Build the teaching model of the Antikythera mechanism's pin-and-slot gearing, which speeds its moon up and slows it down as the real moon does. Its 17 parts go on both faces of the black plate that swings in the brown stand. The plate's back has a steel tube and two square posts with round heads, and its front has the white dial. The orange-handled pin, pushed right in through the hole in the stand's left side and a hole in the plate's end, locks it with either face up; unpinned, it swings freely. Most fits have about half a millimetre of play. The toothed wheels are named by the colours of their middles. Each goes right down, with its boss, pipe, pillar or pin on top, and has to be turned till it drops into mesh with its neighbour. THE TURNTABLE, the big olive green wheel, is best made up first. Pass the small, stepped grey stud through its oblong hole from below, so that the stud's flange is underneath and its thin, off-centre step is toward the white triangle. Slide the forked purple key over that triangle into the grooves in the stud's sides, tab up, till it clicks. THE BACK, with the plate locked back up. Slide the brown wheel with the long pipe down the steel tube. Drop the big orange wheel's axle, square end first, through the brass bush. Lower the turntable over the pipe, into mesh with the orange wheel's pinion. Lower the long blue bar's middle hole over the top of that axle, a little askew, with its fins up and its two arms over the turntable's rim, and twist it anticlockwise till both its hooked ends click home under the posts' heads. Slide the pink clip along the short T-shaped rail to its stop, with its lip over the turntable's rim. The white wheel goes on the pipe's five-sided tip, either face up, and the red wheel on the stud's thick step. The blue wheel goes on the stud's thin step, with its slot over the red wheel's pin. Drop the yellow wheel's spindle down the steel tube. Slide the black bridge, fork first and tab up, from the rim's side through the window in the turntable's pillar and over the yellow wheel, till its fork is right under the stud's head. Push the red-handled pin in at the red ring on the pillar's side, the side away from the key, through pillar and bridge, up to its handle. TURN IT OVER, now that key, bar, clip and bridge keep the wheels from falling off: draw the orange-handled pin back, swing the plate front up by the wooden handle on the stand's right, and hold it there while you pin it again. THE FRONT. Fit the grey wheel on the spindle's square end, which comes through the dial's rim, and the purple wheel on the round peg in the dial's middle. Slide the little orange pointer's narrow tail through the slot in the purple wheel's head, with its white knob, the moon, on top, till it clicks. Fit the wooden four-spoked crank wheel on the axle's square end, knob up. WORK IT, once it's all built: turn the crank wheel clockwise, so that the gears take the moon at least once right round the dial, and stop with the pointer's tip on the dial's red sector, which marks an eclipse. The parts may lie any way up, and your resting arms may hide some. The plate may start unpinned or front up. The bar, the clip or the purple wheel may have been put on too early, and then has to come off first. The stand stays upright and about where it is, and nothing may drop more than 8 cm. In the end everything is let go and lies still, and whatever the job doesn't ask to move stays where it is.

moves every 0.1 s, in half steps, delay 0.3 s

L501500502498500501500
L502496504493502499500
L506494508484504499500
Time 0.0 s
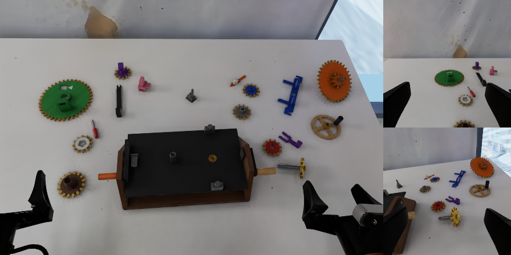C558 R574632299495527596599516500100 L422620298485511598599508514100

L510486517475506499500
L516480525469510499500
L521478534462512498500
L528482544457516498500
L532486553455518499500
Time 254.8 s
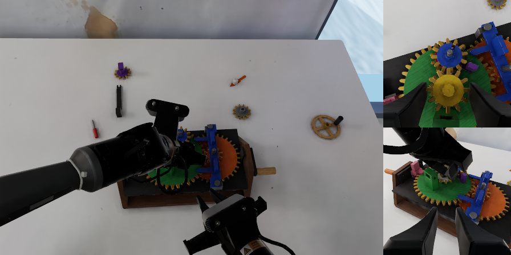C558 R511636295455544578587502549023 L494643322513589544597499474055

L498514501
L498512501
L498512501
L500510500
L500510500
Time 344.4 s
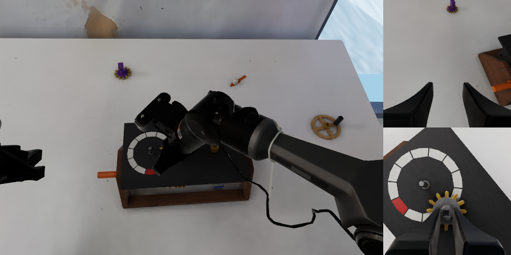C558 R494638322471593524560498580018 L424624312513575565598500480039

R502496499
R502496499
R505480496
R506464495
R507450492
R506436493503500501500
R501444497505500502500
R499460498
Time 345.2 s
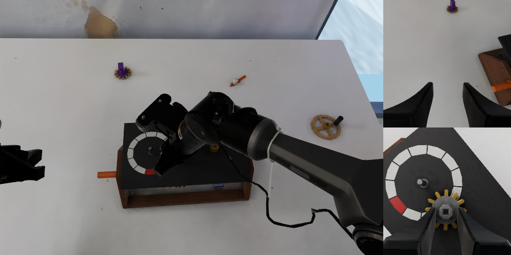C558 R495638321473594522560499580028 L424624312513575565598500480039

R499474498
R497478499
R497478499
R497478499
R497480499
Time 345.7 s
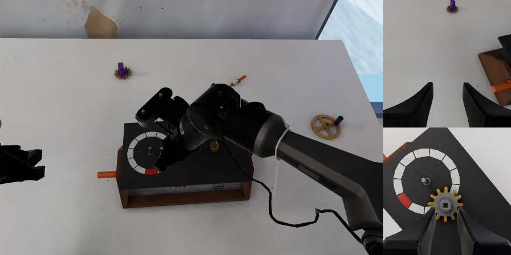C558 R495634321472593523560498580028 L424624312513575565598500480039

R497488499
R497494499
hold
hold
hold
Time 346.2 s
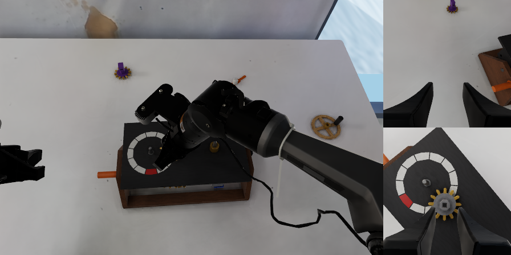C558 R495631321472593524560497580028 L424624312513575565598500480039

hold
hold
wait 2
R548492517499508503512 L484492536491494500500
R594484535499516507512 L467486575483486497500
R626480542497520508506 L456482607480480501500
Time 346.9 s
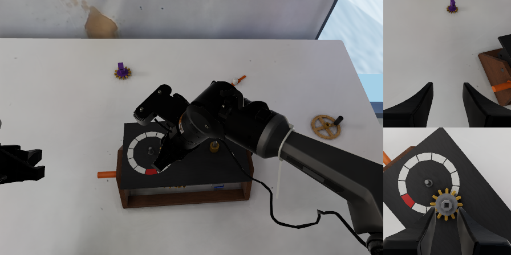C558 R495631321472593525560497580030 L424624312513575564598499480039

R631482537498522510500 L454488622481476502500
R630484527501522511500 L464500625484478503500
R633486519502522513500 L473502630489478505500
R632488508504524514500 L486510633492480506500
R631488502507524514500 L493516634494480507500
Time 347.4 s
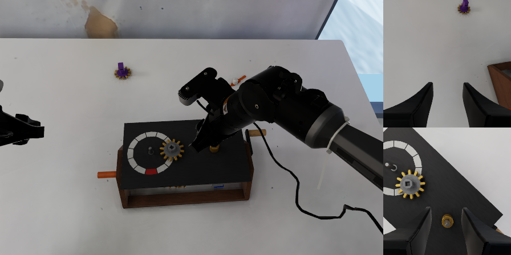C558 R518626328472592528571500570039 L419623332509583555599496491039

R629490492510526515500 L504524635499480507500
R627492484513528514500 L513528635502480508500
R625496474515530513500 L528534633506482508500
R623498466519532511500 L537538633508484507500
R617504458522536509500 L548542628512486507500
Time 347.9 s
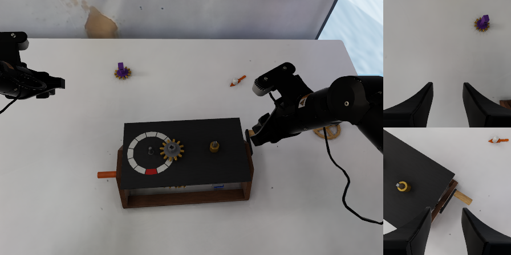C558 R547623327471588538583504555039 L419629359499587550600498504039

R610508452524538509500 L555546625514486507500
R589510455524534504500 L566548615515486504500
R574510460523530502500 L572550610517488503500
R552508473518522500500 L574548595518490500500
R536508483513518500500 L573544585518492500500
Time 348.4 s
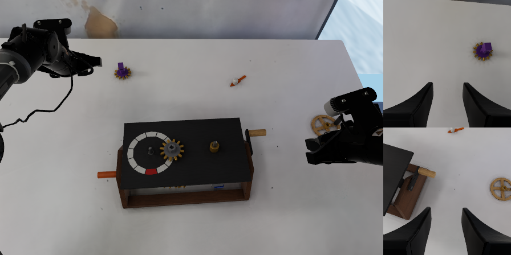C558 R572623318478580556594503533039 L431642385491585552599502514039

R519506493508510503500 L563536567518494500500
R511504499505506502500 L553526557516496501500
R504502503 L538512542513498500500
R501504502 L524502533511498499500
R501504502 L510492522509498500500
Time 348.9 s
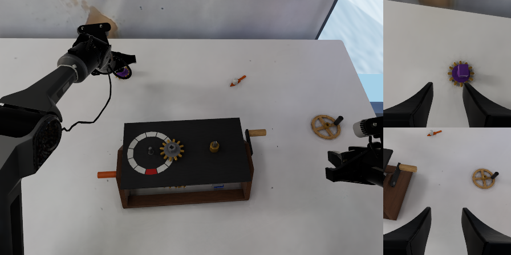C558 R579623313485575564597501522039 L446656400488580558598501519039

R501506502 L502486514507500501500
R502504504 L499482512507500501500
R502502504 L499480512506500504500
L498482510505500502500
L498482510505500502500
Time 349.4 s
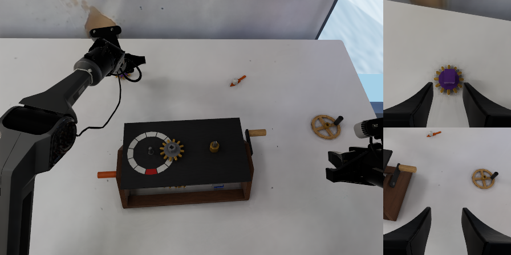C558 R579624313485575564598501522039 L449659402488579560598500520039

L498488505
L499490503
L499492503
L501494502
L501494502
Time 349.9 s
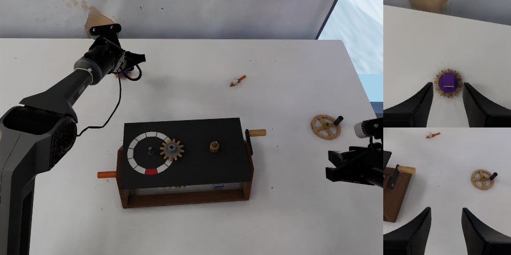C558 R579624314485574565598501522039 L449657404487578561598500520039

L502496499
hold
L501516506
L502532513
L500542518
L499550516
L496540511
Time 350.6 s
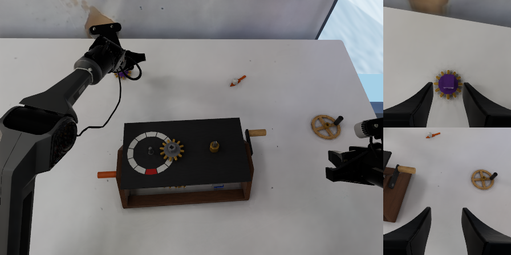C558 R579624314485574565598501522039 L449657405487577562598500520039

L496528506
L495516504
L495510504
L495508503
L495508503
